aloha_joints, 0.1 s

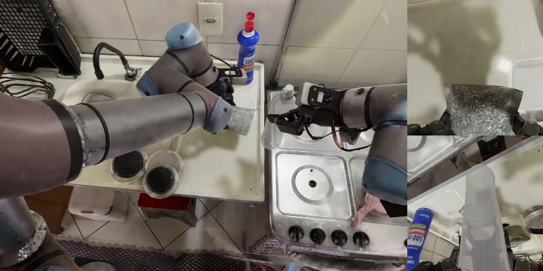R joints 71 -104 136 -134 -42 -73, 454 -116 302, 39 66 -65, -86 51 0, 60. L joints 56 -67 108 -140 -112 68, 517 2 158, -9 -40 -91, 97 -23 0, 77. Camera 77 -1 835, 47 10 -88, 11 -99 -5
[0.985, -1.173, 1.878, -2.435, -1.953, 1.192, 0.88, 1.240, -1.824, 2.374, -2.337, -0.729, -1.272, 0.69]

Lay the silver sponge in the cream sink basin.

[0.989, -1.176, 1.887, -2.447, -1.950, 1.177, 0.42, 1.240, -1.824, 2.374, -2.337, -0.729, -1.272, 0.24]
